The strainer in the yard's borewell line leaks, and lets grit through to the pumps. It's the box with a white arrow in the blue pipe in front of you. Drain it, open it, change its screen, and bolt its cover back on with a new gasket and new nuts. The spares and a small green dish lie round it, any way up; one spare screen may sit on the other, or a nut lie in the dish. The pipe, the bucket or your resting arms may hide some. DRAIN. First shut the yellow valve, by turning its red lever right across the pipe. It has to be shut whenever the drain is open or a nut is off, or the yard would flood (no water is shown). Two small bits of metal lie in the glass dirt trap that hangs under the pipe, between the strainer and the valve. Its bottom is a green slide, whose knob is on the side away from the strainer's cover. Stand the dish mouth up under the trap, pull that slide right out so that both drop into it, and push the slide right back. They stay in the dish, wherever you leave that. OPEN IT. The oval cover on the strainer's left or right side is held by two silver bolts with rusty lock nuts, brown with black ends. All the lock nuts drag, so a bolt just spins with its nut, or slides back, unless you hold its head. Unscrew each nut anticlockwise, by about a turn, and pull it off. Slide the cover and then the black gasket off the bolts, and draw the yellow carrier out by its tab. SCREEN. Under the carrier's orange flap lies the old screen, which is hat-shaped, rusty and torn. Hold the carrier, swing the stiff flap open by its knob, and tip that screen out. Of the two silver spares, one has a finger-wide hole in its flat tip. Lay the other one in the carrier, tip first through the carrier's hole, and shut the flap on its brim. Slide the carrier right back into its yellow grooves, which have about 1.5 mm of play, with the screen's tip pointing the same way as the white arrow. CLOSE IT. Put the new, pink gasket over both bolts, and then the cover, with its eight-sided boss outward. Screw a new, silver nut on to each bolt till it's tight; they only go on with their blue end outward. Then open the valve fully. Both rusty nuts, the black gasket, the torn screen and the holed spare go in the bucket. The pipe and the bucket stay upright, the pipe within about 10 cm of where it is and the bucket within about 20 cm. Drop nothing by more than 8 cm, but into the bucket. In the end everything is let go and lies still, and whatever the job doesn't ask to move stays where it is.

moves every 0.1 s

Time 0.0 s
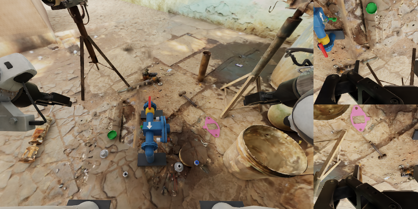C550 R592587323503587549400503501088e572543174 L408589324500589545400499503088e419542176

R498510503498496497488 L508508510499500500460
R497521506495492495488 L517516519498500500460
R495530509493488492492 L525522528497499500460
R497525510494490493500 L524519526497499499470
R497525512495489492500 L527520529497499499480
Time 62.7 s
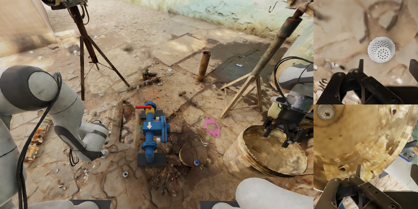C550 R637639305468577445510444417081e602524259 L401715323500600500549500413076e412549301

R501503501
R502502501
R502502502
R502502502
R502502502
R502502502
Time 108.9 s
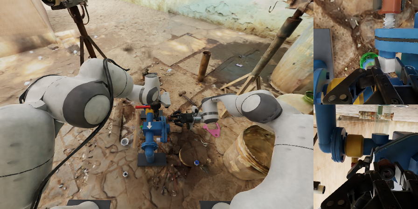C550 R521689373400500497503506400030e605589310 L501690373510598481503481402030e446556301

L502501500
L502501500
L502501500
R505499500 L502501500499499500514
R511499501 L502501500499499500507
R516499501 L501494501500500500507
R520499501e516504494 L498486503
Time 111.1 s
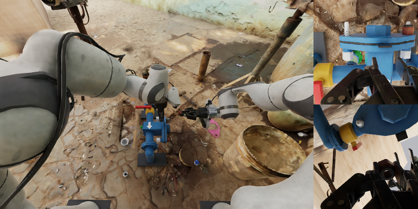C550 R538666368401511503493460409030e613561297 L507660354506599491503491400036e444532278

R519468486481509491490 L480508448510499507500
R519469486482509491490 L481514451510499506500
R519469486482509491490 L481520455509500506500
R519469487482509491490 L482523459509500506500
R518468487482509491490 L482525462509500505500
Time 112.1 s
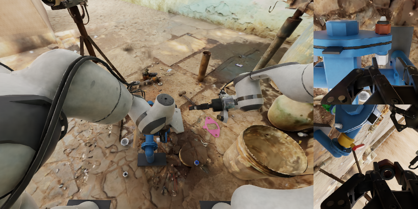C550 R551643362405530507471424441030e602534278 L507674332497600504503504400036e447529270

R528466476476508492490 L486493498
R531464474475508491490 L488493497
R534465473474509491490 L491493497
R534468472474509491490 L494494498
R535472471474509491490 L497496499
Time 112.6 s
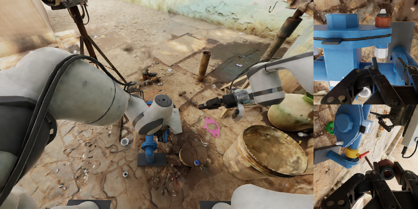C550 R562633355409542503459413471030e596526268 L503672331496600506503506400036e446527268

R536476471474509492490
R537480471474509492490 Le504501498
R539483471474509492490 L501502500e506501498
R541487472474509492490 L502503500
R542488473474509493490 L504502498
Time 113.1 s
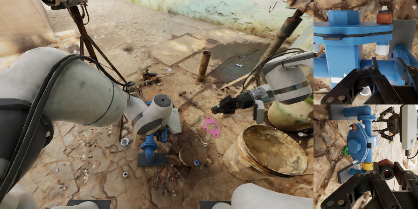C550 R577629345414551495449414505030e594523262 L502672331496600507504507400036e446527267

R530490482482507495490 L504502498
R530492483482507495490 L503502500
R532493481480507494490 L501502501
R525493485485505496490 L501502502
R530494484483506496490 L501502501
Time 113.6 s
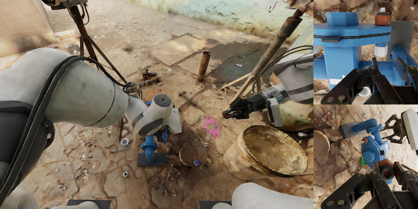C550 R588629338418555489444422529030e595523260 L503672331496600506503506400036e446527267

R534496482480507495490 L501502501
R527497486484506496490 L502502501
R530499486483506496490 L502501501
R533501484480507496490
R526501488484505497490 L501500502
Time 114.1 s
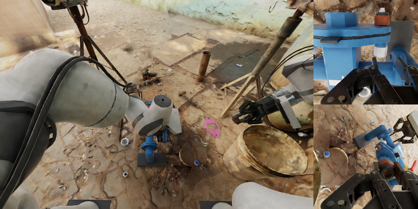C550 R599629330421558481441436550030e598524261 L503673331496600506503506400036e447527267

R530502488483506497490 L501499502
R534504485480507496490
R527502489484505497490
R530505488483506497490
R533507486480506496490
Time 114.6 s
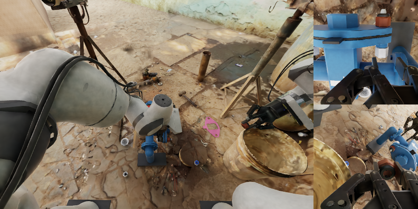C550 R608632325422558475442450564030e602526263 L504672331497600506503506400036e447527267

R526505489484505497490
R529507488483506497490
R532509486480507496490
R526506490484505497490
R527507490484505497490
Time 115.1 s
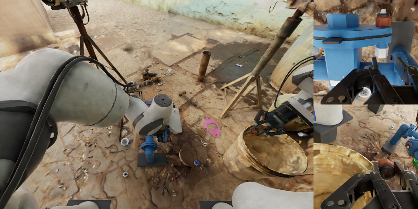C550 R620636318424556466444472578030e609531267 L504672331497600506503506400036e447527267

R526508490484505497490
R525507490484505496490
R519504494488504498490
R516503496490504498490
R514502497491503498490
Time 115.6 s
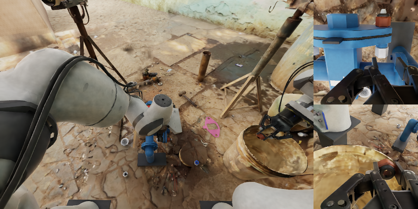C550 R627640314425553461447487584030e613535271 L504672331497600506503506400036e447527267

R514501496491503498490 Le504500496
R512501497492503499490 Le504500496
R511500497493502499490
R510500498494502499490 L501500498
R510500498494502499490
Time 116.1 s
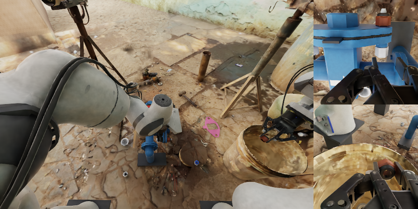C550 R631642311425551458449496586030e616537272 L503672331496600506503506400036e448527266

R509500498494502499490
R507499499495502499490
R505498500497501500490
R503497501
R502496502
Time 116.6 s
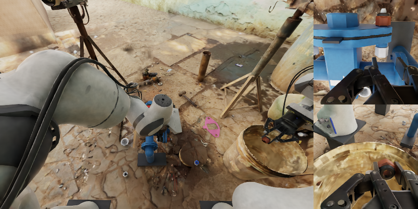C550 R633642311425550457450500587030e617539273 L503672331496600506503506400036e448527266

R501496502
R501496502
R501497501
R500498501500500500520
R499500501500500500520
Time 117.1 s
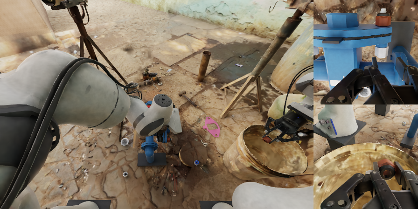C550 R634641311425550457450500587030e617539273 L503672331496600506503506400036e448527266

R499500501500500500520
R499500501500500500513
hold
hold
hold
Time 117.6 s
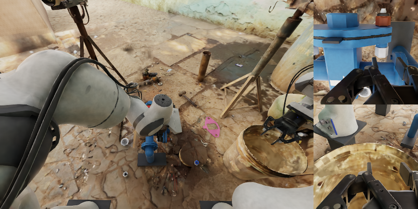C550 R633641311425550457450501587050e617539274 L503672331496600506503506400036e448527266

hold
hold
hold
hold
hold
